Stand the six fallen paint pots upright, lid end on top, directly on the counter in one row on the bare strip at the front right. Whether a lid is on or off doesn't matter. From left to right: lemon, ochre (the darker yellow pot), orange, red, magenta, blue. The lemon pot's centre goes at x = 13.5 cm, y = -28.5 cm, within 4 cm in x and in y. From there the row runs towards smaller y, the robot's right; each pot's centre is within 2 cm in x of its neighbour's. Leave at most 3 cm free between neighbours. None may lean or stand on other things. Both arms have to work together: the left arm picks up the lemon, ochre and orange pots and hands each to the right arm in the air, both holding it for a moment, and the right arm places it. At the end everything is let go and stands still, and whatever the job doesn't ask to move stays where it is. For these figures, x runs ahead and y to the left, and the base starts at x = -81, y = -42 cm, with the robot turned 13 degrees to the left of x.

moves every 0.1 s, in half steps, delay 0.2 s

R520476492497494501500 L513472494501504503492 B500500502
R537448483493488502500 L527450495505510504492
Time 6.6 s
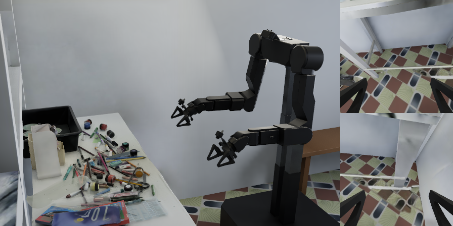C520 R505705783417552480468484593099e615683827 L548704650423551462464515592099e662683684

R561418476489482502488 L546410478504512508481
R567400476490478505488 L560396466504512508487
R567386478490476509486 L560384468503514510480
R569386477489476509493 L556382473501516509488
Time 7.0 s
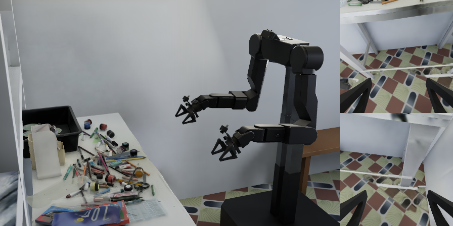C520 R515696777422553467456491589086e620683830 L554691649419551472472507596077e668681679

R572390476489478509488 L556386473501514509480
R574392477489478507493 L555392475501514509488
R573394478489478507489 L550410479502512507485
R568394479490478509493 L543424481501510504492
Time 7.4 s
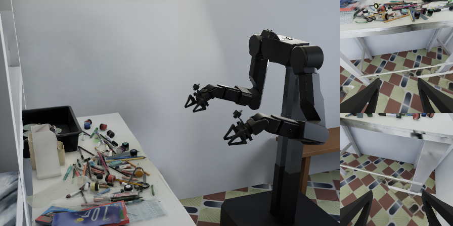C520 R528680771427549452444496583074e624682835 L563672645414547483482502598055e675676670

R551422488494484506491 L525460489499504502495
R529450495496492505495 L513486494
R517472500497496503500 L505504504
R513478500 L504506506
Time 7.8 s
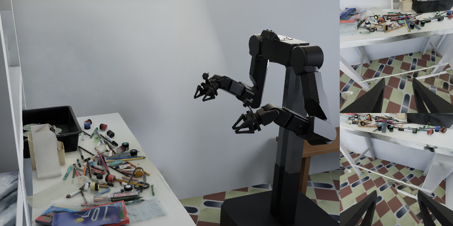C520 R539665767433544441434499575062e625681838 L569660642411544489487500599043e680672664

R512482502499496502500 L504504506
R513482500 L504504506
R512482502499496502500 L503504503
R513480500
